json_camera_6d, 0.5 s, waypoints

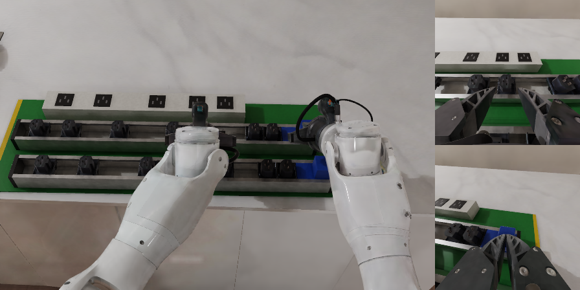R 208 -45 1038, -14 -22 97, 99 -12 12, 0. L -36 -23 1036, 0 -19 98, 100 2 1, 41. Camera 884, 2 -61 -79
{"right": {"position": [0.208, -0.045, 1.038], "rotation": [-0.090, -0.969, -0.229, 0.986, -0.119, 0.118], "gripper": 0.000}, "left": {"position": [-0.036, -0.023, 1.036], "rotation": [0.021, -0.982, -0.186, 1.000, 0.020, 0.008], "gripper": 0.041}}

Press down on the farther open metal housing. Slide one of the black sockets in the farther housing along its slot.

{"right": {"position": [0.209, -0.019, 1.050], "rotation": [-0.090, -0.970, -0.227, 0.986, -0.119, 0.119], "gripper": 0.000}, "left": {"position": [-0.028, -0.028, 1.064], "rotation": [0.023, -0.982, -0.187, 1.000, 0.022, 0.008], "gripper": 0.040}}
